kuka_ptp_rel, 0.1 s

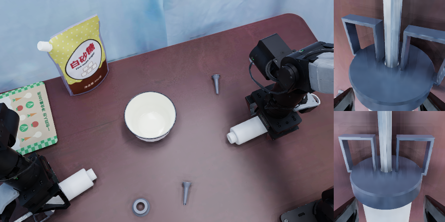R joints 7 88 47 -49 -3 93, 231 -271 36, -1 5 -100, -100 -8 1, 66. L joints -8 109 64 -65 21 -115, 235 214 35, -35 -32 -88, 86 27 -44, 62. Camera 49 37 710, 39 -14 -91, -34 -94 0

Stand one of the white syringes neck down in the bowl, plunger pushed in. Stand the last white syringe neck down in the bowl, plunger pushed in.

R: PTP_REL {A1 -0.06, A2 -0.02, A3 -0.03, A4 -0.02, A5 0.00, A6 -0.07}
R: GRIP(66.4)
L: PTP_REL {A1 -0.04, A2 -0.01, A3 -0.04, A4 0.01, A5 -0.02, A6 -0.14}
L: GRIP(60.8)
